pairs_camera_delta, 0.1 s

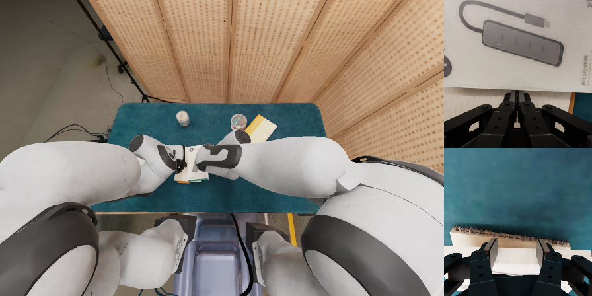R -63 75 792, -42 35 84, 8 94 -34, 45. L -205 91 797, 28 33 90, 12 92 -37, 1. Camera 846, 0 -37 -93

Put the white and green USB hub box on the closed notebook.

R: position x=-55 y=-2 z=+5 rotation rx=-1.9 ry=-1.1 rz=+0.3 grip=+1 | L: position x=-7 y=-8 z=-9 rotation rx=-0.4 ry=+3.8 rz=+0.1 grip=-1
